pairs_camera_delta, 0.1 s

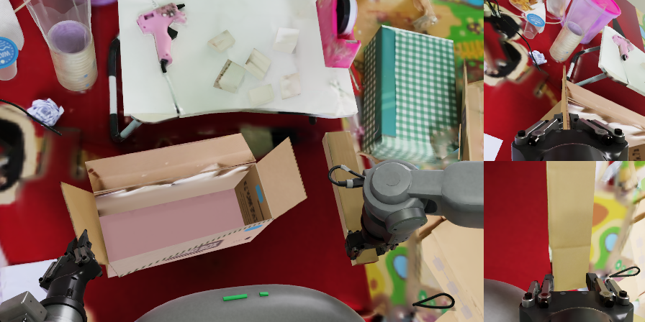R 250 194 966, 6 50 87, 99 -16 2, 45. L -267 124 797, -12 -48 87, 88 -45 -13, 8. Camera 1079, 22 -34 -91

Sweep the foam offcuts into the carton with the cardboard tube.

R: position x=+9 y=-21 z=-53 rotation rx=+0.2 ry=-0.5 rz=+0.4 grip=-16 | L: grip=-8
